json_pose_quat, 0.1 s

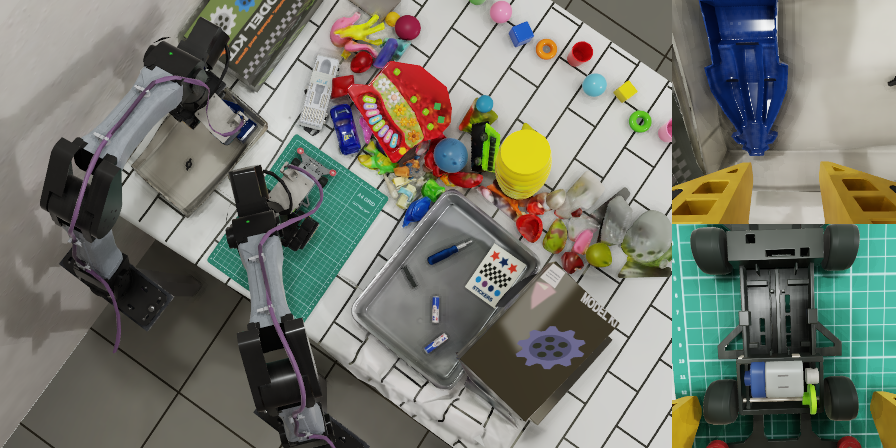R 296 56 26, 35 0 -94, 4 -100 1, 92. L 352 285 76, 0 0 -100, -100 7 0, 33. Camera 213 -105 1422, 8 5 -100, 60 -80 1
{"right": {"position": [0.296, 0.056, 0.026], "rotation": [0.003, 0.983, 0.021, 0.180], "gripper": 0.092}, "left": {"position": [0.352, 0.285, 0.076], "rotation": [0.000, 0.683, -0.730, 0.001], "gripper": 0.033}}

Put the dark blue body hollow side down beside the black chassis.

{"right": {"position": [0.288, 0.051, 0.074], "rotation": [-0.013, 0.988, 0.014, 0.154], "gripper": 0.093}, "left": {"gripper": 0.032}}
